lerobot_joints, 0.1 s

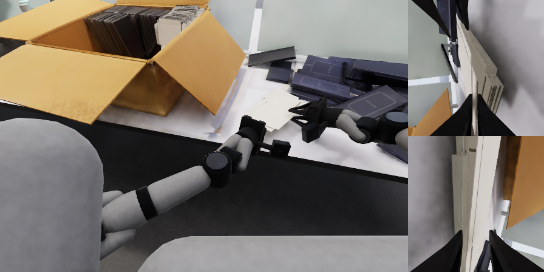R joints -12 58 -14 -97 -44 -40 -8, 573 -221 46, 63 67 -39, 26 30 92, 28. L joints -15 28 -59 -116 -66 26 -18, 518 -107 44, 76 -57 -30, -28 13 -95, 5. Torso joints 480. Base. Camera 65 61 471, 70 1 -72, 0 -100 -1
{"right_j1.pos": -11.9, "right_j2.pos": 57.9, "right_j3.pos": -13.7, "right_j4.pos": -96.6, "right_j5.pos": -43.8, "right_j6.pos": -39.8, "right_j7.pos": -8.4, "right_grip.pos": 31, "left_j1.pos": -15.1, "left_j2.pos": 27.9, "left_j3.pos": -58.6, "left_j4.pos": -115.8, "left_j5.pos": -65.9, "left_j6.pos": 26.4, "left_j7.pos": -17.8, "left_grip.pos": 6, "t1.pos": 480.0, "forward.pos": 0.0, "left.pos": 0.0, "turn_left.pos": 0.0}

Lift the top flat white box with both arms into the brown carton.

{"right_j1.pos": -12.5, "right_j2.pos": 56.6, "right_j3.pos": -14.0, "right_j4.pos": -96.0, "right_j5.pos": -44.3, "right_j6.pos": -39.8, "right_j7.pos": -9.0, "right_grip.pos": 31, "left_j1.pos": -15.0, "left_j2.pos": 27.8, "left_j3.pos": -58.5, "left_j4.pos": -115.7, "left_j5.pos": -65.9, "left_j6.pos": 26.5, "left_j7.pos": -18.0, "left_grip.pos": 2, "t1.pos": 480.0, "forward.pos": 0.0, "left.pos": 0.1, "turn_left.pos": 0.0}
